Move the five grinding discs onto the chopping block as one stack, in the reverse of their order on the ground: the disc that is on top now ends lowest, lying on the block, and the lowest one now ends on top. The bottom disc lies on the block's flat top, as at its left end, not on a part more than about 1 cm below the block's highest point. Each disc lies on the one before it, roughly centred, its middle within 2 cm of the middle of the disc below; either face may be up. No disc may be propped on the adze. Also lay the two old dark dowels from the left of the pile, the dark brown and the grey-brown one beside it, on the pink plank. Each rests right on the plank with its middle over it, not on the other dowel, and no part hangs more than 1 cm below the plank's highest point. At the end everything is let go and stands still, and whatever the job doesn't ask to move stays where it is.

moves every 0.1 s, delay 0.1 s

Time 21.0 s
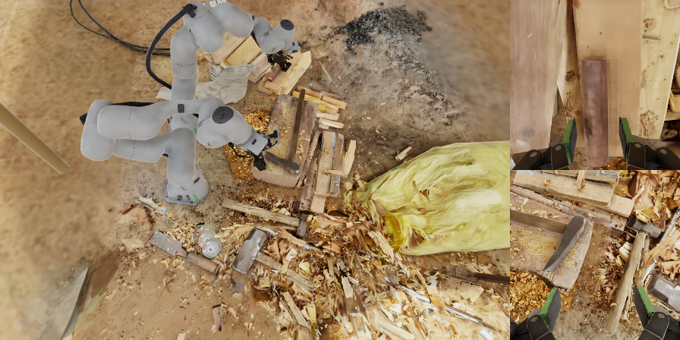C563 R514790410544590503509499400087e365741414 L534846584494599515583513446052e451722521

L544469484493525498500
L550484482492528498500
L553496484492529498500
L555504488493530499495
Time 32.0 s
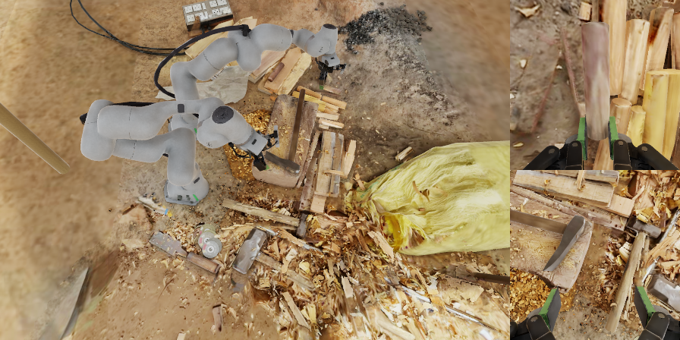C563 R514790410544590503509499400087e365741414 L598862566505597475464478409026e490763536

L502501501
L502501501
L502501501
L502501501
L502501501
L502501501
L502501501
L502501501
L502501501
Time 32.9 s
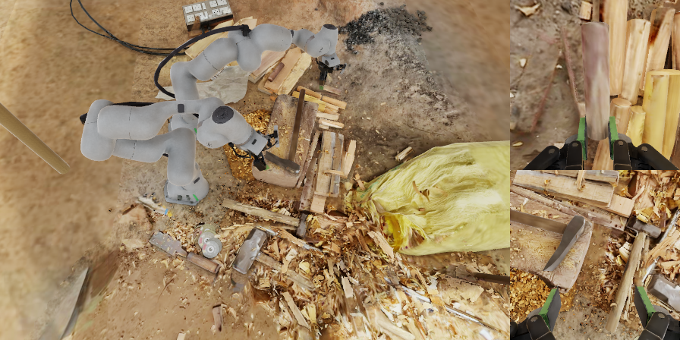C563 R514790410544590503509499400087e365741414 L598862566505597475465479409026e490763536

L502501501
L500491501
L498481500
L493466500
L488454499
L479446502500490501490
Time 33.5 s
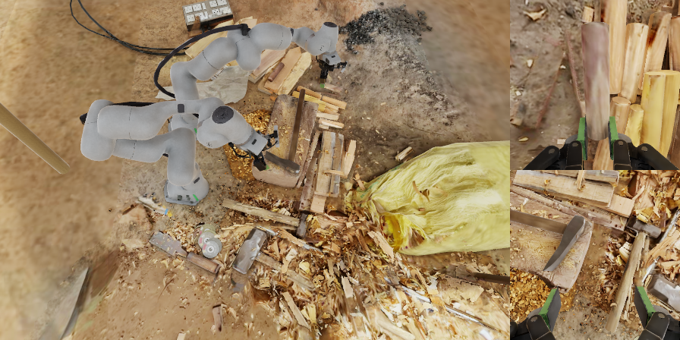C563 R514790410544590503509499400087e365741414 L599858567506597476465480409026e489760536

L471443506501480502490
L462449515501473502490
L456456522502471502490
L453469530502470501490
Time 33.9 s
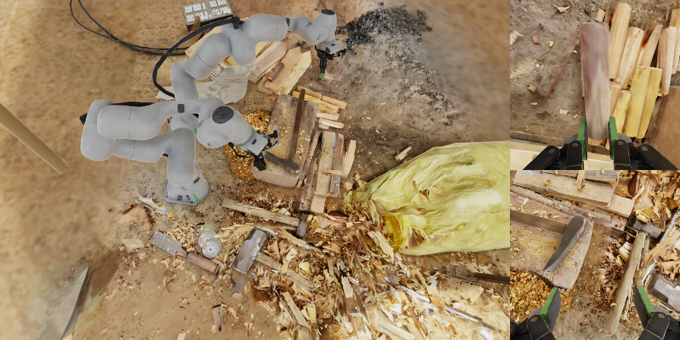C563 R514790410544590503509499400087e365741414 L594841571509598480484482403026e482749534

L453479536502469501490
L454490539502469501490
L456496541502468501490
L458498542503469501490
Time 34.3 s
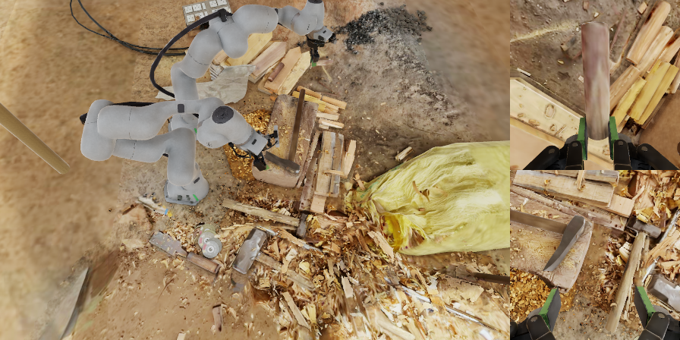C563 R514790410544590503509499400087e365741414 L581834585513598487516485403026e474739533

L459498542503469501490
L460498542503469500490
L460498542503469500490
L461504542504469500490
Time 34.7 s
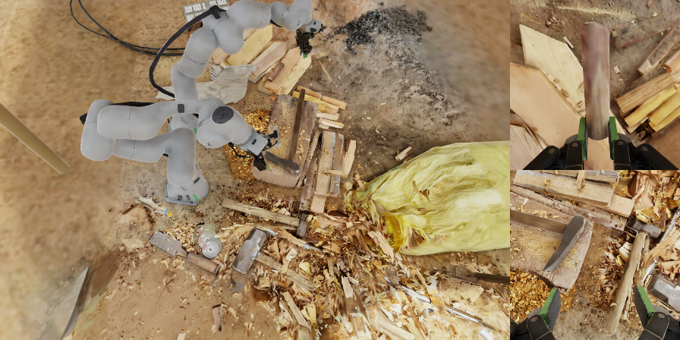C563 R514790410544590503509499400087e365741414 L569834600515599495548488413026e469735533

L462509541504469500490
L468521535503470500490
L474531528503471500490
L484536517503477500490
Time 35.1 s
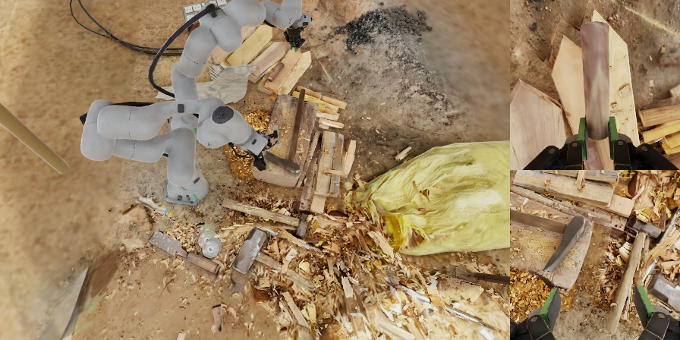C563 R514790410544590503509499400087e365741414 L558837614514599503574491433026e467733534

L493540510503482500490
L500533504502490500490
L504526503501495500490
L506516503
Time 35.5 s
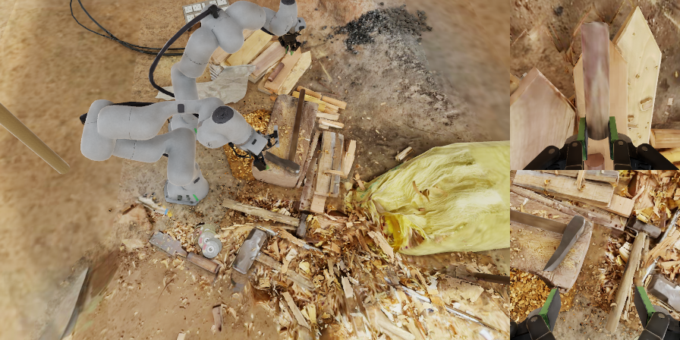C563 R514790410544590503509499400087e365741414 L553847616512599507585493447026e468735534

L506510503
L507507503
L507506503
L507507503
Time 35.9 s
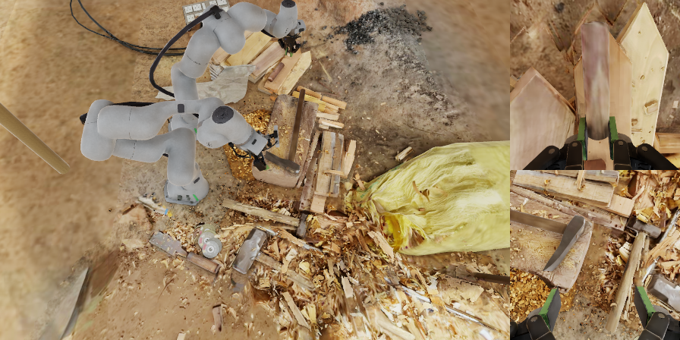C563 R514790410544590503509499400087e365741414 L553849616511599508585494448026e469736534

L507507503
L507507503
L507507503
L507506502
L506506502
L505504502
L505501501
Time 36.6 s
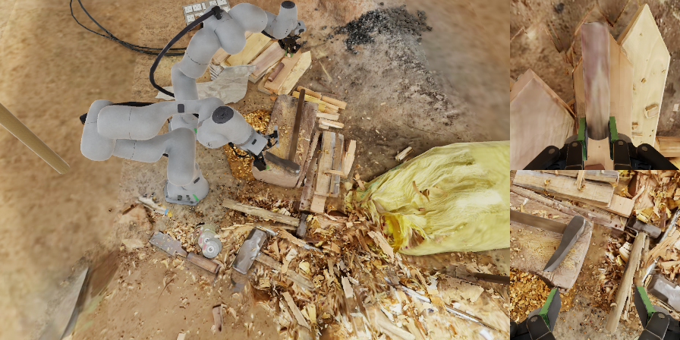C563 R514790410544590503509499400087e365741414 L554851617512599508586494449026e470736535

L505500501
L505499501
L505499501
L505499501
L505500501
L504500501
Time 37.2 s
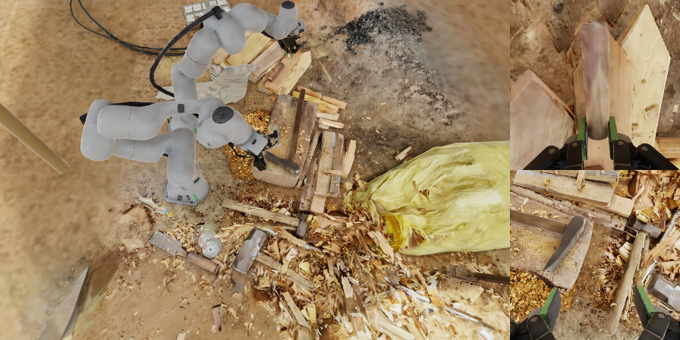C563 R514790410544590503509499400087e365741414 L554851617512599508586493449026e470736535

L503501501
L503501501
L503501501
L503501501
L502501501
L502501501
L502501501
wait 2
L501504501
L501506501
L501508501
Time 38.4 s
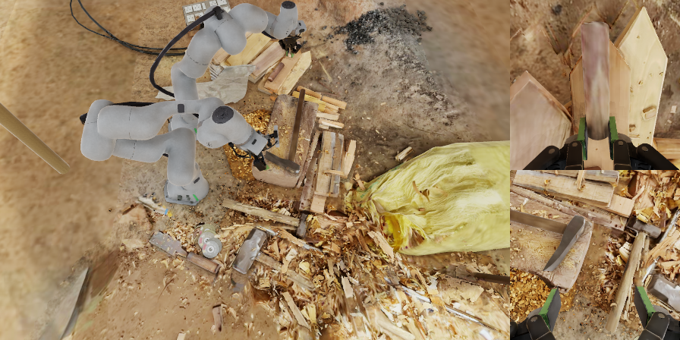C563 R514790410544590503509499400087e365741414 L555851617513599508586493449026e471737535

L501508502
L501506502
L501504502
L501502502500501500514
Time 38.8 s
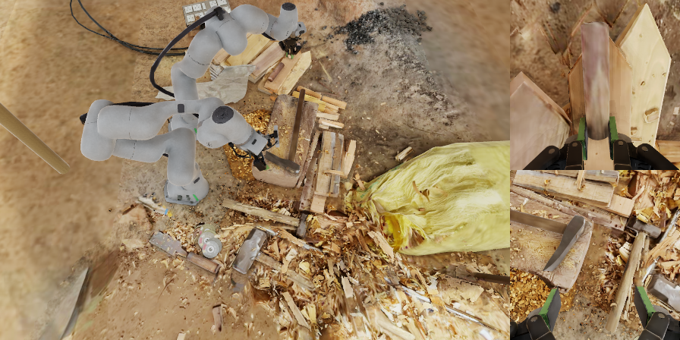C563 R514790410544590503509499400087e365741414 L555853617513599508586493449026e472738535

L500501502500501500511
L500500502500501500511
hold
hold
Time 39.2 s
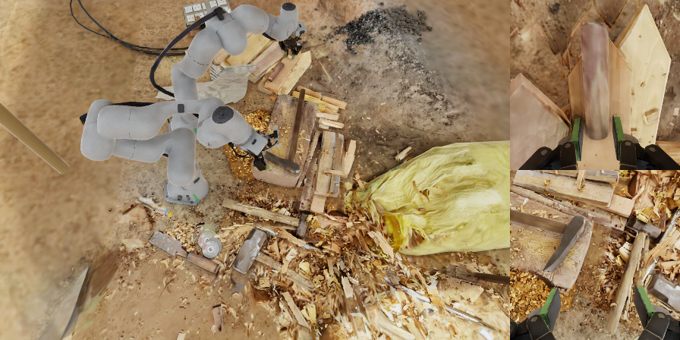C563 R514790410544590503509499400087e365741414 L555853617513599508586493449037e472738535

L499501501
L499501501
L499501501
L499501501
hold
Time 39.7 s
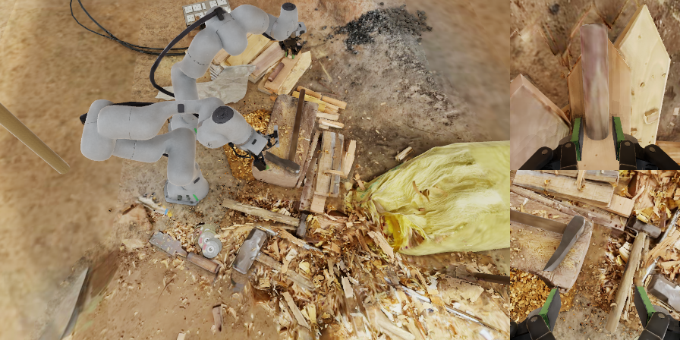C563 R514790410544590503509499400087e365741414 L555853617513599508585493448037e472738535

hold
L500493500
L500486500
L499474500
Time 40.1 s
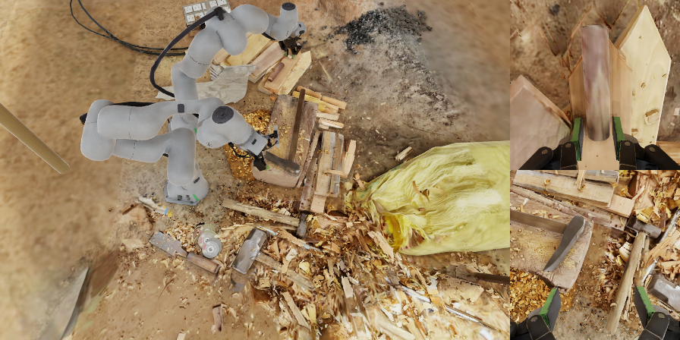C563 R514790410544590503509499400087e365741414 L555853618513599508585493448037e472738535

L497463498
L490450499499500500500
L484440500500499499500
L469434505500499498500
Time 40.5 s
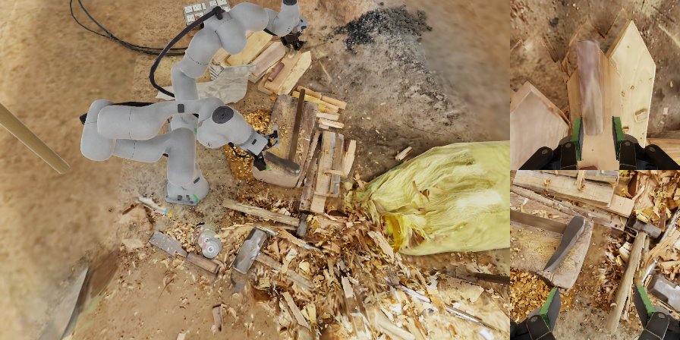C563 R514790410544590503509499400087e365741414 L558845619515598509585492448037e470736535

L456433509499499496500
L438442515499499495500
L424453519498499495500
L419465518498500495500
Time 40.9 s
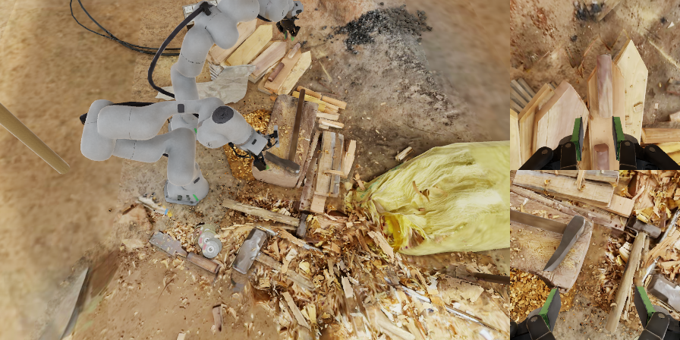C563 R514790410544590503509499400087e365741414 L550826627521597510585487449037e460729535

L421472514498500495500
L431478508497500495500
L441481504497500494500
L453484500497500495500
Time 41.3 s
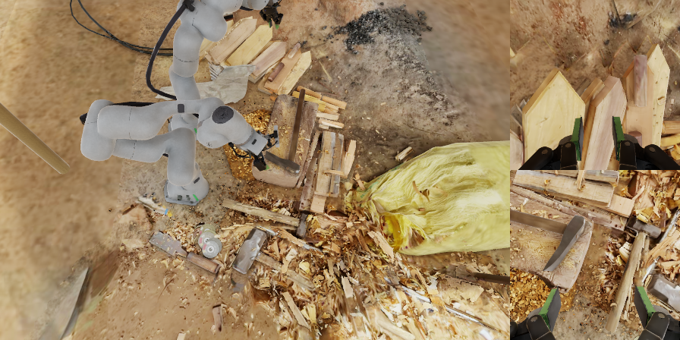C563 R514790410544590503509499400087e365741414 L528817638525596511585484449037e448723535

L460487498497501497500
L471490493497501498500
L480493489497501498500
L486496487497501498500
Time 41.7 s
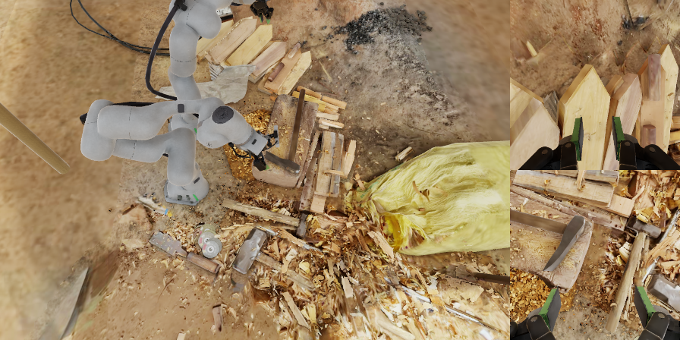C563 R514790410544590503509499400087e365741414 L518813643528595512584482449037e442721535

L489498485497501499500
L490498485496500499500
L490498485496500499500
L490498485497500499500
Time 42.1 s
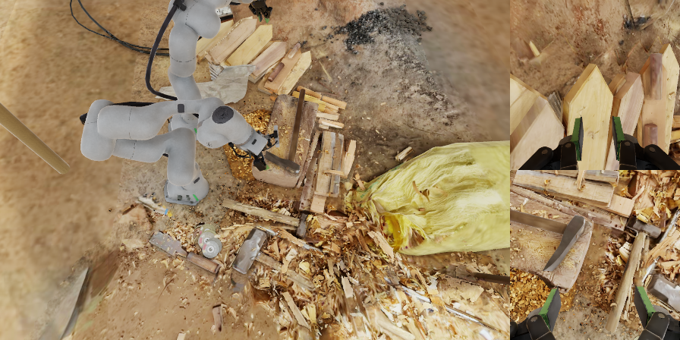C563 R514790410544590503509499400087e365741414 L517813643528595511584482449037e442721535

L491497486497500498500
L491497486497500498500
L492497485497500498500
L492497485497501498500
L493498485497501498500
L493498485497501499500
L493498485497500499500
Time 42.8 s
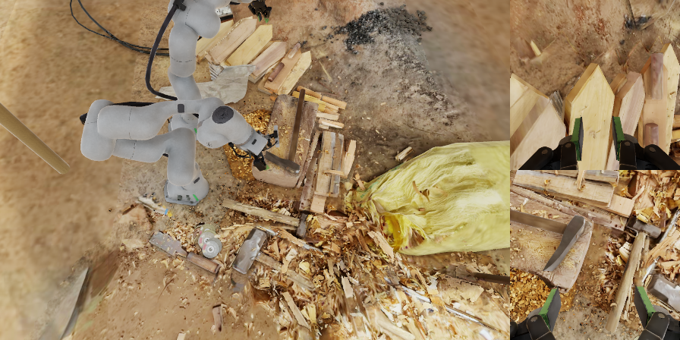C563 R514790410544590503509499400087e365741414 L516813644528595511584482449037e441721535

L493498485497500499500
L493498485497500499500
L493498485497500499500
L493498485497500499500
L493498486497500498500
L494498489
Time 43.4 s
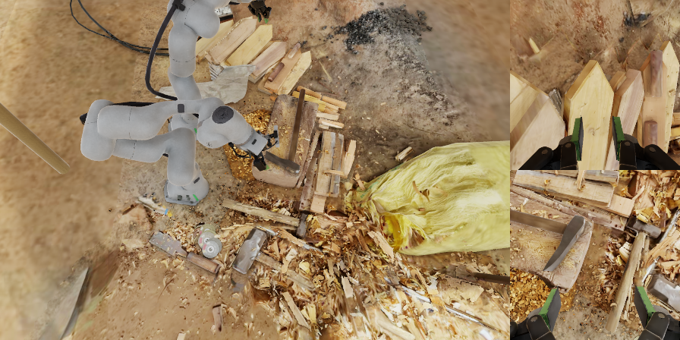C563 R514790410544590503509499400087e365741414 L515813642528596510584481449037e440721535

L497498492
L499500495
L501501497
L501501498
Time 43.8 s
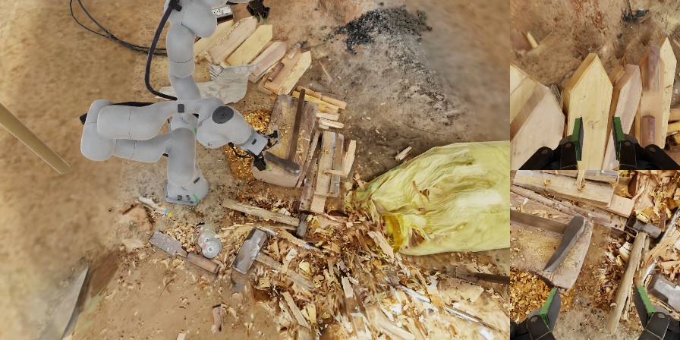C563 R514790410544590503509499400087e365741414 L514812640529595509584479450037e438720534

L502501499
L502501499
L502501499
L502501499
L502501499
L502501499
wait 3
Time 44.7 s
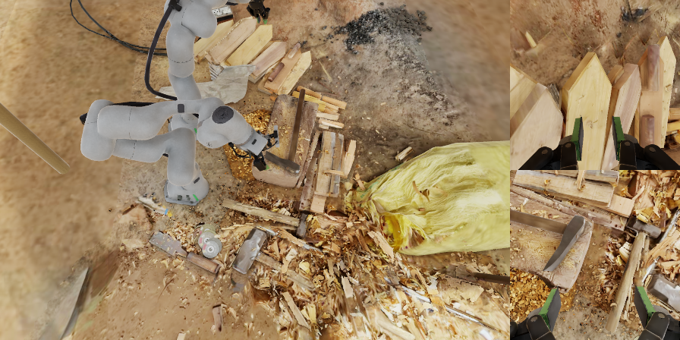C563 R514790410544590503509499400087e365741414 L514812640529595508584479449037e438720534

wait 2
R501503496500502500500e502498503
R503510486502509502500e506493510
R505522470504519504500e515484520
R506537450506530506500e526474531
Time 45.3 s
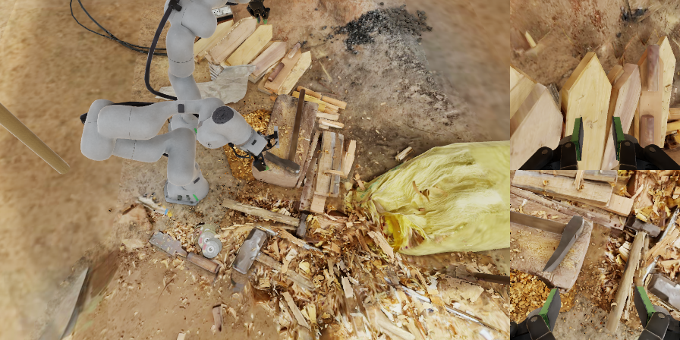C563 R514790409544590502506500400087e366740415 L514812640529595508584479449037e438720534

R504553431508540508500e540465539
R497567414511550510500e555458542
R485579403513558511500e568454539
R469587398514564511500e580454530
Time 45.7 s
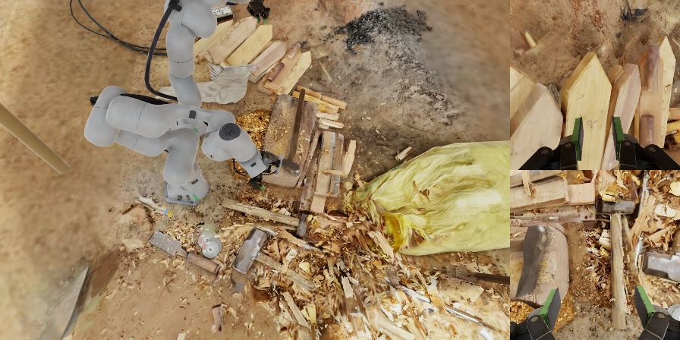C563 R513803389536593494465508407087e375732425 L514812640529595508584479449037e438720534

R453592399515568511500e587457517
R462568432511548507500e565470506
R452568439511550506500e565474495
R440570445511555505500e564479485
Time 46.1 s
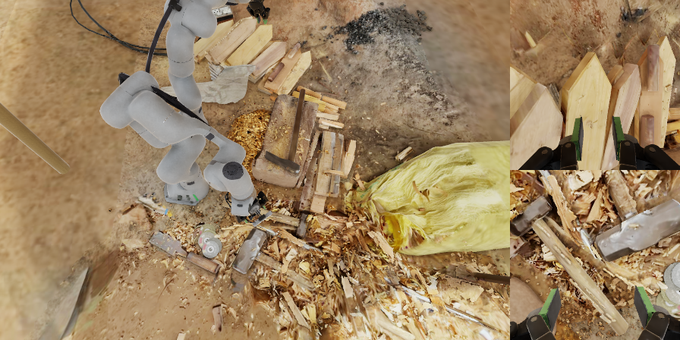C563 R500827360521597489417511445087e397721432 L514812640529595508584479449037e438720534

R421578446512563506500e565481476
R408583453513565506500e565485465
R407580466512562506500e558489456
R414572480511556505500e548493451
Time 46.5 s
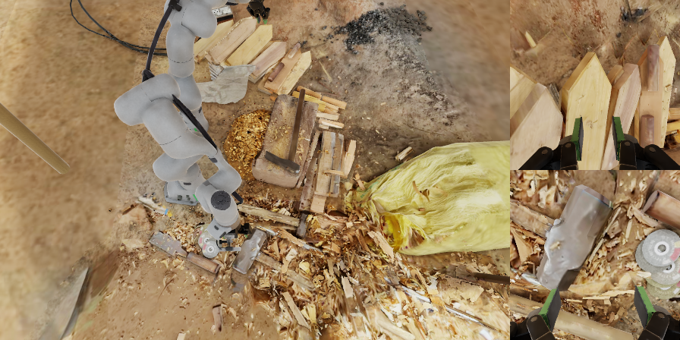C563 R477848344508599491401509505087e414716426 L514812640529595508584479449037e438720534

R428560493509548505500e536498453
R444546501507538503500e524500461
R464531505504527502500e514501474
R483517506502516501500e507501487
